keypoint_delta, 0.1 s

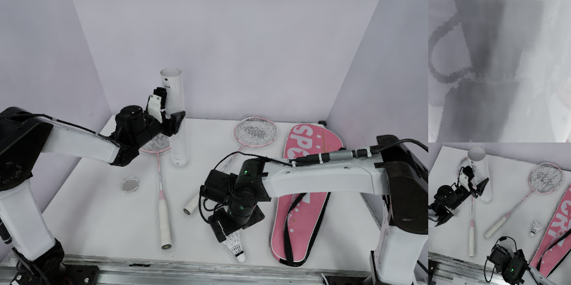R 68 588 310, -6 99 14, -88 2 -47, 92. L -125 420 634, 51 2 86, 86 0 -51, 64. Camera 670, 2 66 75, 100 -2 0

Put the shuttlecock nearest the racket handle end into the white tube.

R497535501502500504494498500 L500500500495500504506500497
